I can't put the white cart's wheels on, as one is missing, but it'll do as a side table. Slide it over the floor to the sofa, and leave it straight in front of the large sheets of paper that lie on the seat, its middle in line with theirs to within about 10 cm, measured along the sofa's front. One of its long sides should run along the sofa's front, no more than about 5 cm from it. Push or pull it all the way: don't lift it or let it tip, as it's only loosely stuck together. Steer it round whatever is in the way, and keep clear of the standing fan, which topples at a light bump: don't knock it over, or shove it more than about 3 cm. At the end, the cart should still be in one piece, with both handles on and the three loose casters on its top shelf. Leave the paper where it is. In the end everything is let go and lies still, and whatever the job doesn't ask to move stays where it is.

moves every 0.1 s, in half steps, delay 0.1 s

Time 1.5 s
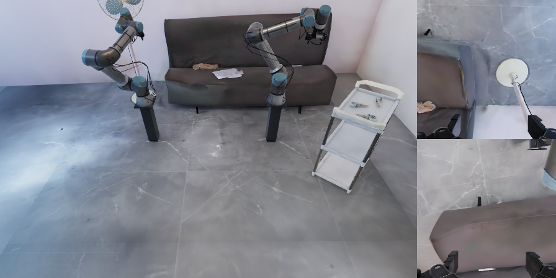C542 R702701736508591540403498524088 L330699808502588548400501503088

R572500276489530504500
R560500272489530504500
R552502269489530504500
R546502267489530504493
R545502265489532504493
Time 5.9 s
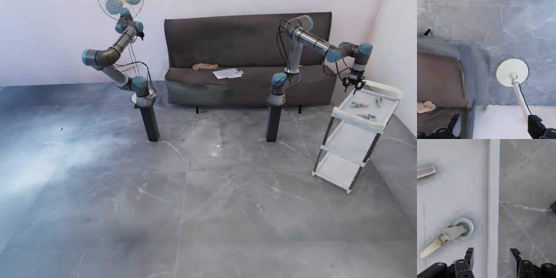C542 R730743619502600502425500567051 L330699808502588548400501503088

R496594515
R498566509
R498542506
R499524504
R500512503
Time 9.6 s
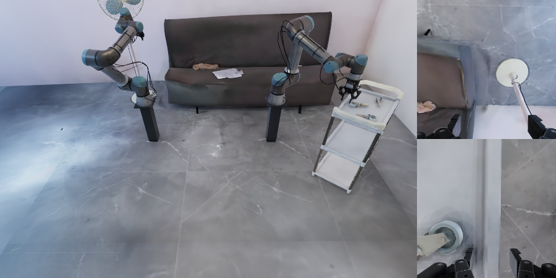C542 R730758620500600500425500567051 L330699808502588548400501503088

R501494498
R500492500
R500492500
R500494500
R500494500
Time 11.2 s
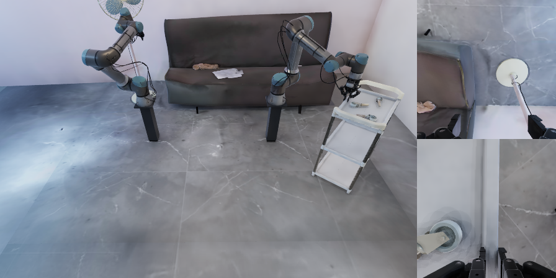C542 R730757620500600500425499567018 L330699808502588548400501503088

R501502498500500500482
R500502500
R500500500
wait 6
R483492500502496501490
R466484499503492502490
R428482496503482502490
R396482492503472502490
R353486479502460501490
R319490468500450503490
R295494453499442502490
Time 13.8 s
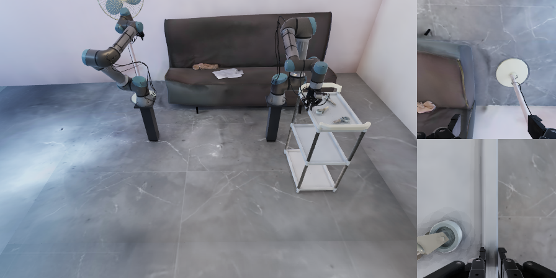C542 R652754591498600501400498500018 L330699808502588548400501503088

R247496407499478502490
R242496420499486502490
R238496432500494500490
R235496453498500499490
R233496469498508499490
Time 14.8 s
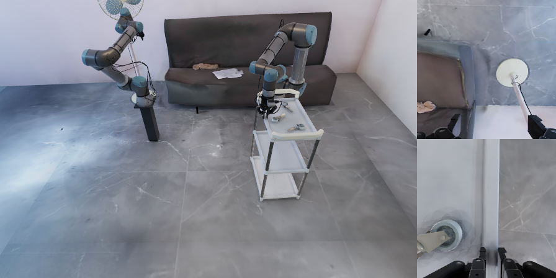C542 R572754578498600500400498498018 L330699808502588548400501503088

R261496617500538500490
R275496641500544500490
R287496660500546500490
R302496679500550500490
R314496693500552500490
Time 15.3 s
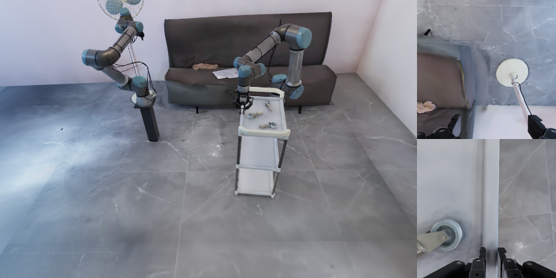C542 R537754597498600501402498520018 L330699808502588548400501503088

R332496706500554500490
R345496719500556500490
R362496729499558502490
R376496737499558502490
R393496745499558502490
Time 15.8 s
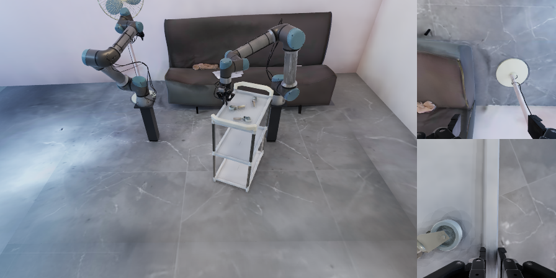C542 R513754629498600501412498547018 L330699808502588548400501503088

R405496749502558501490
R421494754502556501490
R433494758502556501490
R449496763500556500490
R461496767500554500490
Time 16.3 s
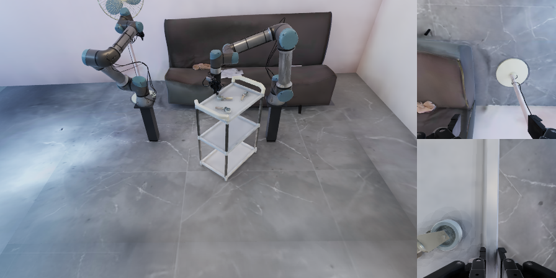C542 R499753666498600502429498571018 L330699808502588548400501503088

R477496769500554500490
R490496768500554500490
R506496768500554500490
R520496766500554500490
R538496765500554500490
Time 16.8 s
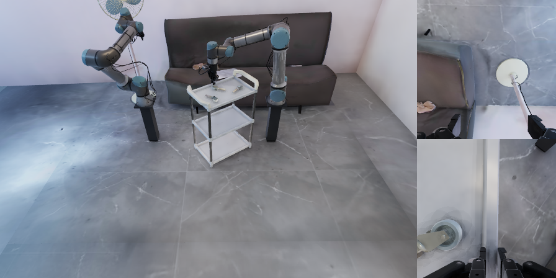C542 R496753706499600502452498588018 L330699808502588548400501503088

R552496763502554501490
R569496757502556501490
R584494754502556501490
R599496748502556501490
R611494744500554500490
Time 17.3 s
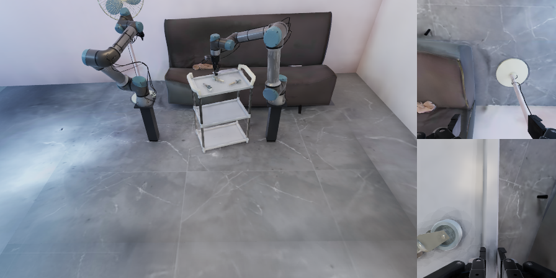C542 R504753741500600502476498597018 L330699808502588548400501503088

R615496742500550500490
R616496741500544500490
R601496732500534500490
R586496721500526500490
R567496693502516501490
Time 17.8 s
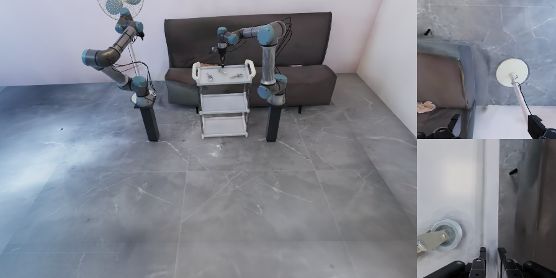C542 R521753780501600502502498600018 L330699808502588548400501503088

R550496673502510501490
R536496638
R526496612
R515496576
R509496547
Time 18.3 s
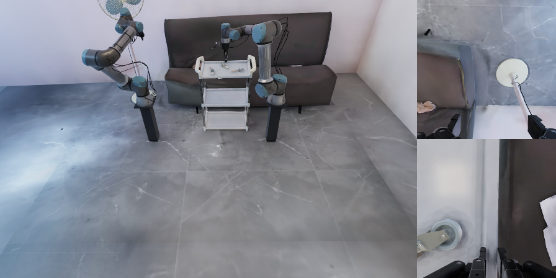C542 R527753801500600502506497600018 L330699808502588548400501503088

R505498526
R502498514
R501498508
R501496506
R500496503
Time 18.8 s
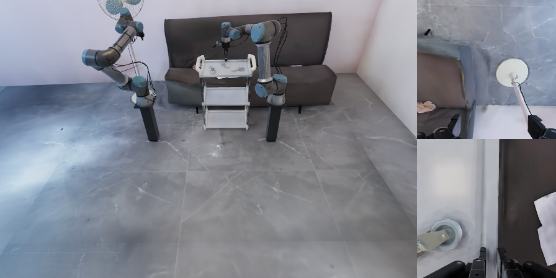C542 R528753806500600503506497600018 L330699808502588548400501503088

hold
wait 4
R501500506
R500500513
R501502518
R502506524
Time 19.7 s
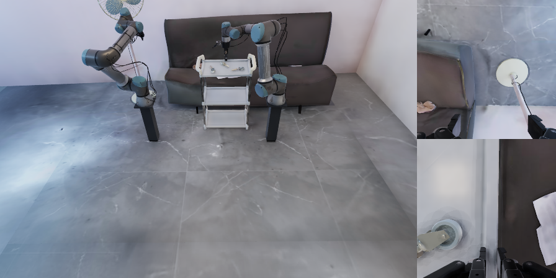C542 R528752807500600503506497600018 L330699808502588548400501503088

R501510526496498499533
R502512527493498500533
R502510524493498500533
R502508521494500501533
R502498511496500499526
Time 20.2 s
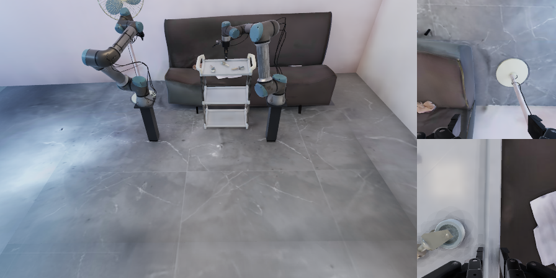C542 R528753811500600501506499600039 L330699808502588548400501503088

R501486506497500500512
R513458490
R525434474
R545404451
R562384431
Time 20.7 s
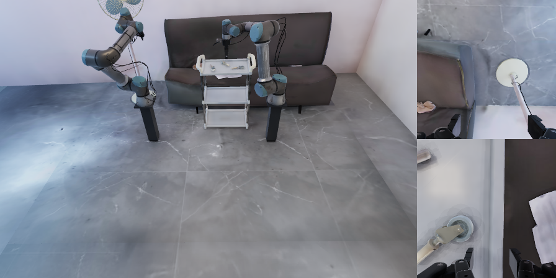C542 R530747810500600501506499600051 L330699808502588548400501503088

R577378415
R586376402
R586390402
R582402404
R569424422
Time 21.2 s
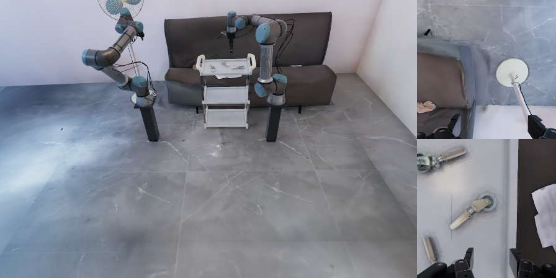C542 R542728797500600501506499600051 L330699808502588548400501503088

R555444437
R537466458
R522484474
R512494484
R504502491
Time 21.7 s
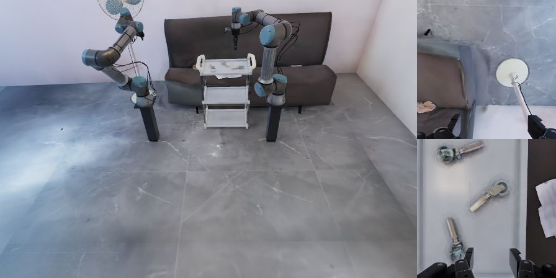C542 R548720790500600501506499600051 L330699808502588548400501503088

R502504494
R501506496
R500506497
R501506498
hold
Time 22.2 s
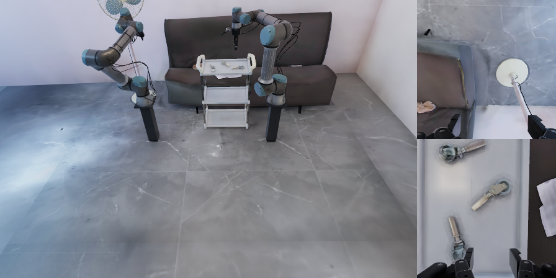C542 R548721790500600500506500600051 L330699808502588548400501503088

hold
hold
hold
hold
hold
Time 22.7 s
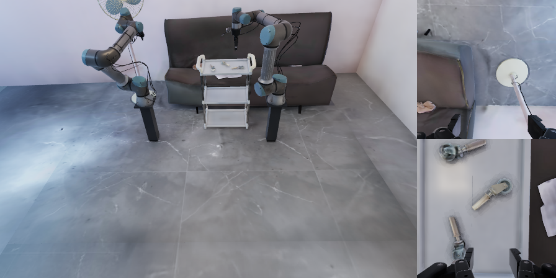C542 R549721789500600500506500600051 L330699808502588548400501503088

hold
hold
hold
hold
hold
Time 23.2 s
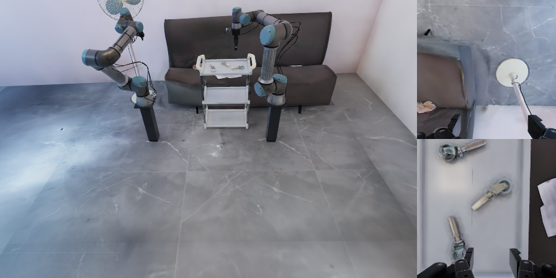C542 R549721790500600500506500600051 L330699808502588548400501503088

hold
hold
hold
hold
hold
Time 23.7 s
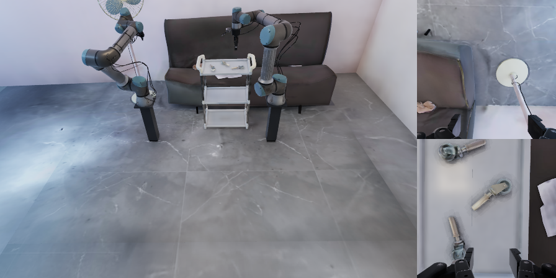C542 R549721790500600500506500600051 L330699808502588548400501503088

done
